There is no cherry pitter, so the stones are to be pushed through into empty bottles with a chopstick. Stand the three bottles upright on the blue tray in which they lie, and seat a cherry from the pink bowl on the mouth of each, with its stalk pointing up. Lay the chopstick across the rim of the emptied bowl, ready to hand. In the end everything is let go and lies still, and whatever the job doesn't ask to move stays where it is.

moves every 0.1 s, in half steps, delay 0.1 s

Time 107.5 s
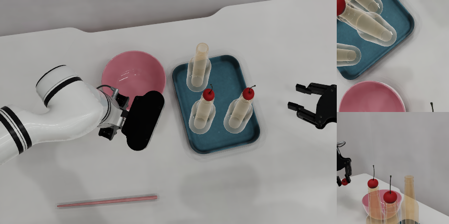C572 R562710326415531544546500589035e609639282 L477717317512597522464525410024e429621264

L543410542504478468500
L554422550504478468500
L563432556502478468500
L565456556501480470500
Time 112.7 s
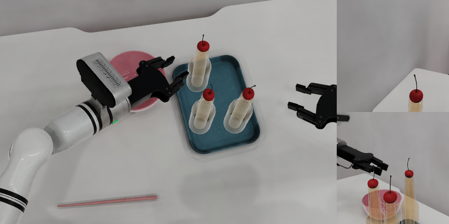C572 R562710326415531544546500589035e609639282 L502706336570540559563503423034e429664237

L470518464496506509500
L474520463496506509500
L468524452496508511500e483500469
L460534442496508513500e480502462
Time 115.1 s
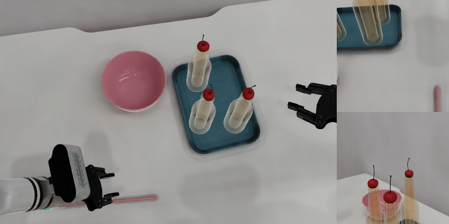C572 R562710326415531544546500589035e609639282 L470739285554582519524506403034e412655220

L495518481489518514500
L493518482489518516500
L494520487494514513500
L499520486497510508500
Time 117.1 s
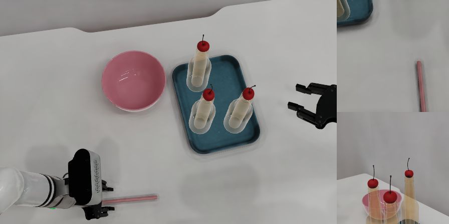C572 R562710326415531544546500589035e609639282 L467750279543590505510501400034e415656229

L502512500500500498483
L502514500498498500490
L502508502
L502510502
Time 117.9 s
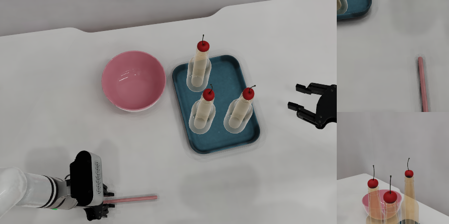C572 R562710326415531544546500589035e609639282 L467754279544590505510500400018e417658229

L500512500
L502508500
L502504502
L500504502
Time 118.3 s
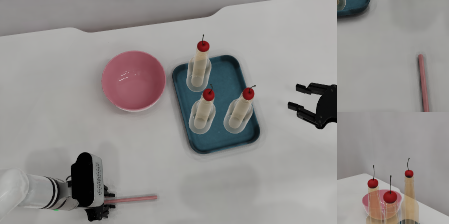C572 R562710326415531544546500589035e609639282 L467757279544590504510500400018e418659229

L500504502
hold
L502502502
L502504502
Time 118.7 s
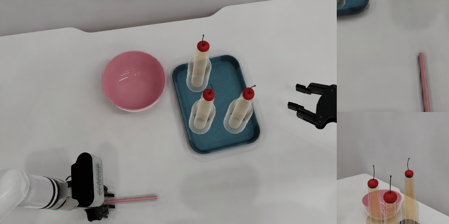C572 R562710326415531544546500589035e609639282 L467757279544590504510500400018e419659230

L502504500
L500500500
hold
L500498500
hold
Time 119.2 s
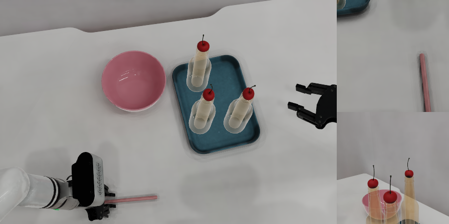C572 R562710326415531544546500589035e609639282 L468757280544590505510500400017e419659230

hold
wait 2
L498502500500500500494
L498504500500500500494
L500504500500500500492
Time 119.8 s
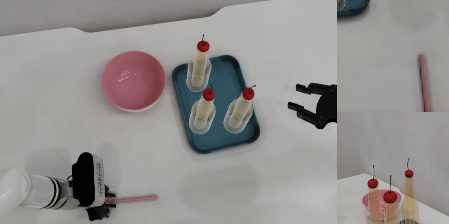C572 R562710326415531544546500589035e609639282 L467758279544590505509500400013e419659230

L504504501500500500493
L504502501500500500495
L502502500500500500495
L502502500500500500495
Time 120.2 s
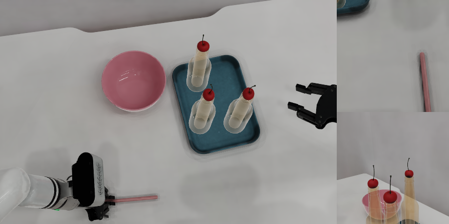C572 R562710326415531544546500589035e609639282 L468758280544590505510500400006e419659230

L502502500500500500495
L502480500500500500504
L500458500
L501424516500494500500
L502404533500486502500
L509406563501478504500
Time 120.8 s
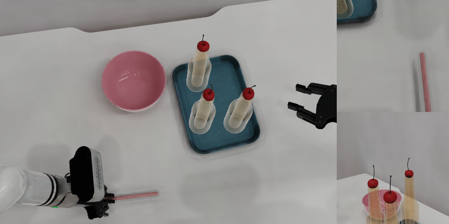C572 R562710326415531544546500589035e609639282 L468745282543590506517499401006e416654231

L512420577501472506500
L514446582501476504500
L513468575501480504500e524500545
L512480571499478504500e531504542
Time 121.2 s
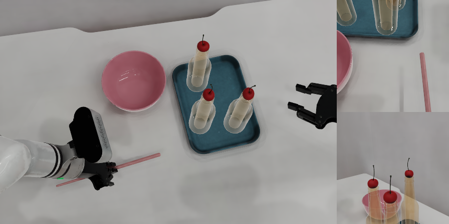C572 R562710326415531544546500589035e609639282 L470734297537592513536499407006e416650239

L519486573502478502500
L517494576502478500500
L515498572500478500500
L513496574500474500500
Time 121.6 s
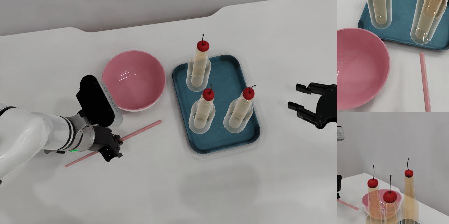C572 R562710326415531544546500589035e609639282 L473733310534592518549499413006e422650247

L517496574502472500500
L514496555502480500500
L513498551502478500500
L510498559502470500500
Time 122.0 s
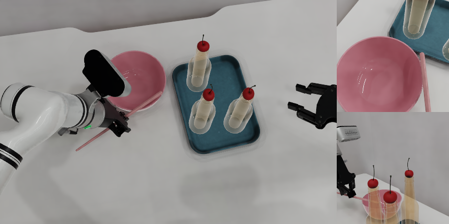C572 R562710326415531544546500589035e609639282 L475733324529593525566500425006e430649254

L514498559504468499500
L515498553505466497500
L512498545505468497500
L511498543505468497500
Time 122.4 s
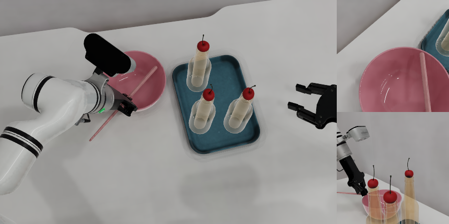C572 R562710326415531544546500589035e609639282 L477734335522591534582501443006e436650258

L510500536505468497500
L509500530505470497500
L510500526505480497500
L508502524502488498500
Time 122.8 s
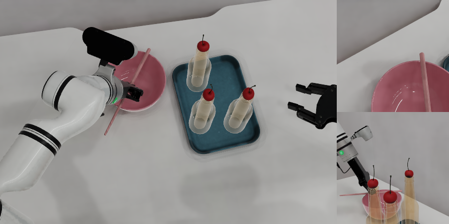C572 R562710326415531544546500589035e609639282 L478734340517590540592500460006e440650260

L508504524
L508502524
L508504522
L507504518
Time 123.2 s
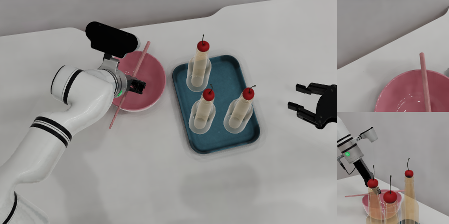C572 R562710326415531544546500589035e609639282 L479735345515590541593501464006e445649262

L508504514
L506504513
L508506514
L508506514
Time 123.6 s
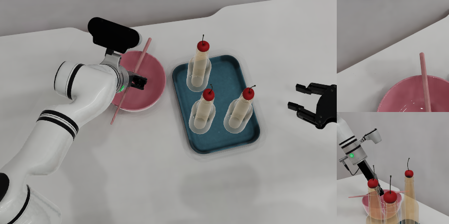C572 R562710326415531544546500589035e609639282 L479736348515590541593501464006e449648264

L507502507
L504500503
hold
L504498501
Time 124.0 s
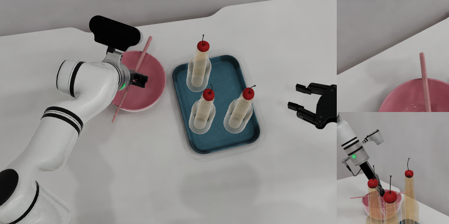C572 R562710326415531544546500589035e609639282 L479737349515590541593501464006e452648265

L506498501
L504498501
hold
hold
hold
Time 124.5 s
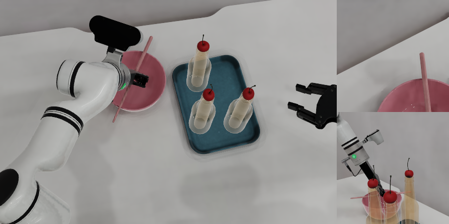C572 R562710326415531544546500589035e609639282 L480737349515590541593500464006e452648265

L500504500
L500510500
L500514500
L502510500
L502504500
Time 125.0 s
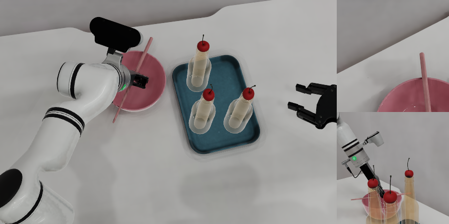C572 R562710326415531544546500589035e609639282 L480739349516590541593500464006e453648265

hold
hold
hold
L500500500500500500535
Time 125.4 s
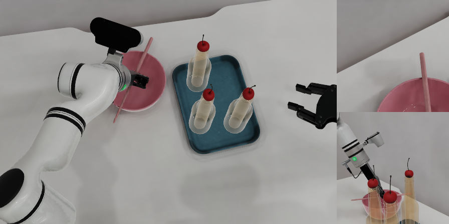C572 R562710326415531544546500589035e609639282 L480739349516590541593500464006e454648265

L500500500500500500535
L500492498500500500525
L498484498500500500507
L491464494
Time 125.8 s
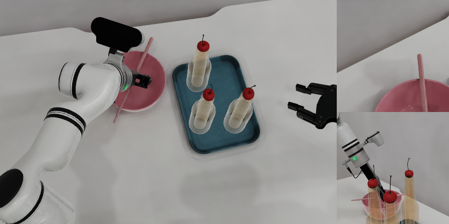C572 R562710326415531544546500589035e609639282 L481737349517590541593499464040e451648265

L483452491
L480434486
L477426480
L477430482
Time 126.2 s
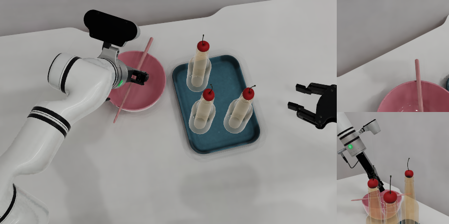C572 R562710326415531544546500589035e609639282 L479727347516590541594499465040e444646264

L480442484
L487468492
L492488497
L494500497
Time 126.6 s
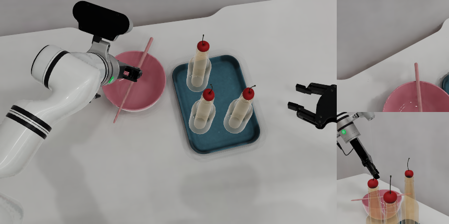C572 R562710326415531544546500589035e609639282 L477718344516590541593500464040e438643263

L494500499
L494500499
L494500499
hold
hold
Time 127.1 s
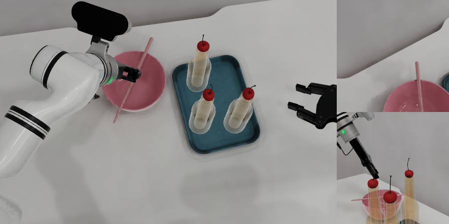C572 R562710326415531544546500589035e609639282 L476718344516590541593500464040e437643263

hold
hold
hold
hold
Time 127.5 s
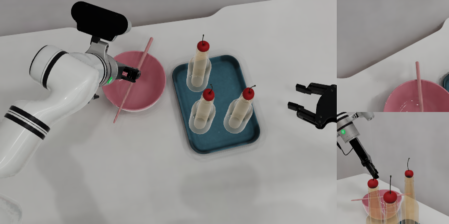C572 R562710326415531544546500589035e609639282 L476718344516590541593500464040e437643263

hold
hold
hold
hold
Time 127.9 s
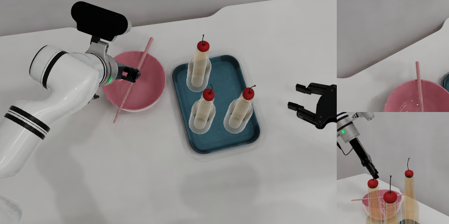C572 R562710326415531544546500589035e609639282 L476718344516590541593500464040e437643263

hold
hold
hold
hold
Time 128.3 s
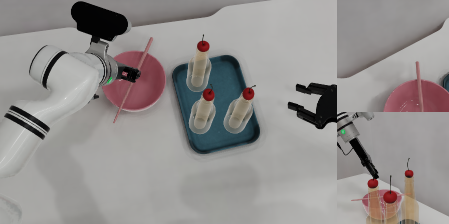C572 R562710326415531544546500589035e609639282 L476718344516590541593500464040e437643263

done
